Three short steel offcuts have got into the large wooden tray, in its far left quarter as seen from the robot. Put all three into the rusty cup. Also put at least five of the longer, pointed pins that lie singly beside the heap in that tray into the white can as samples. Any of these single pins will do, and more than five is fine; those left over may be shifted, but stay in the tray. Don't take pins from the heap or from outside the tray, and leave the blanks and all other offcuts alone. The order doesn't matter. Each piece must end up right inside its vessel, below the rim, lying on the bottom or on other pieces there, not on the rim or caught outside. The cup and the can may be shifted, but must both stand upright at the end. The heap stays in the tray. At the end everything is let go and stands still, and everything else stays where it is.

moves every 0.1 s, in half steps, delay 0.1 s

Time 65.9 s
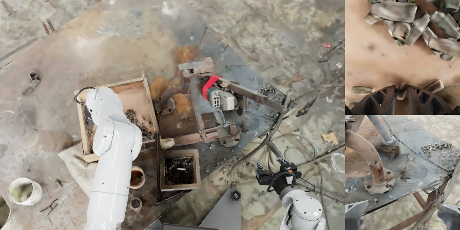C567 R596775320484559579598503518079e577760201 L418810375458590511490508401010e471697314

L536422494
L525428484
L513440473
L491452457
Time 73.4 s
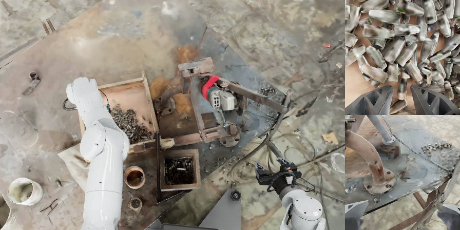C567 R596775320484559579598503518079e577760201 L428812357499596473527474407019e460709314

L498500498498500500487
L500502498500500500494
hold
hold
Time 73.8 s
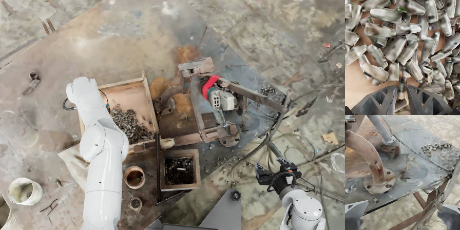C567 R596775320484559579598503518079e577760201 L428812357499596473528474407010e460709314

hold
L501482504
L500462510
L500434520
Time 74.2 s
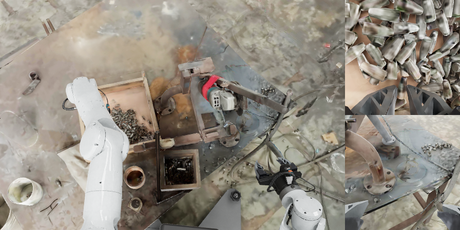C567 R596775320484559579598503518079e577760201 L428810357499596472528474408010e460707314

L501418526
L491424516
L482436502
L471448478
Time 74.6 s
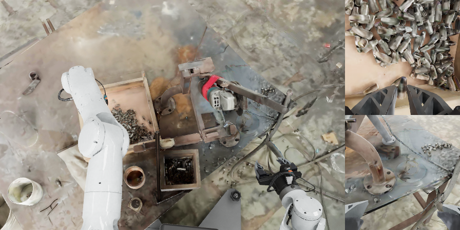C567 R596775320484559579598503518079e577760201 L427796360499596473527474407010e461699315

L464452465
L474470475
L490486492e496480499
L500496502e496490499
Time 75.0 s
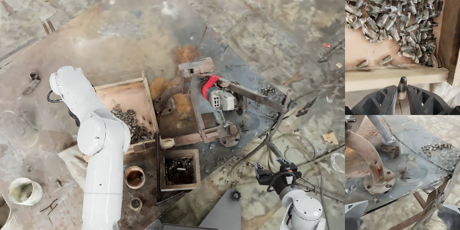C567 R596775320484559579598503518079e577760201 L421789355498596472528474407010e463692315

L503498503
hold
hold
hold
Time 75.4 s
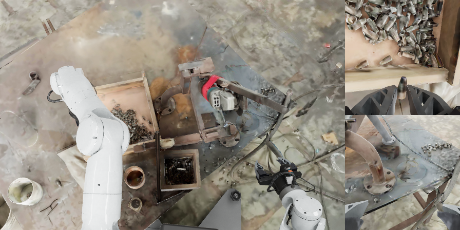C567 R596775320484559579598503518079e577760201 L422789355499596473527474407010e462691315

hold
hold
L485500489500494500491e496496499
L444500457500476500491e479492498
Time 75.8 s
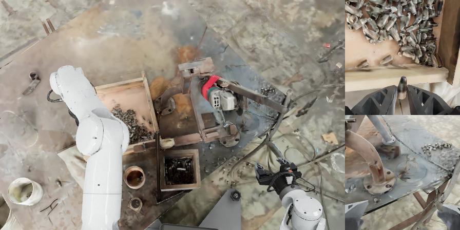C567 R596775320484559579598503518079e577760201 L421789355499596473528474408010e461691314

L392496415502450500491e456486495
L350490372506428501491e437480491
L333484339509414504491e427478485
L336478316512408510491e424478481
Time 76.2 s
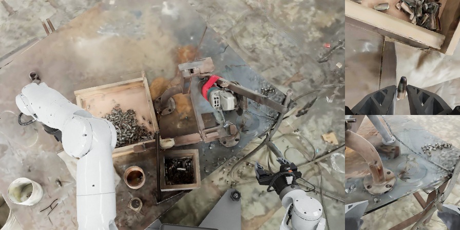C567 R596775320484559579598503518079e577760201 L400789337510597478561477424009e452688313

L355474310515408513491e428480477
L385470322515416513491e435484475
L417472352511434514491e448488478
L451482404506460511491e470492486
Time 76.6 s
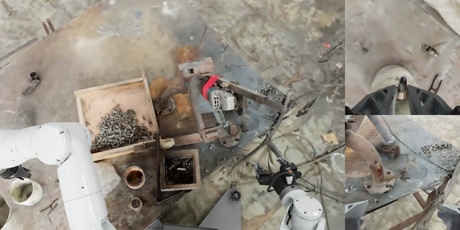C567 R596775320484559579598503518079e577760201 L373784302510599496595489471009e439685309

L483492461503484503491e489496494
L496498493
hold
hold
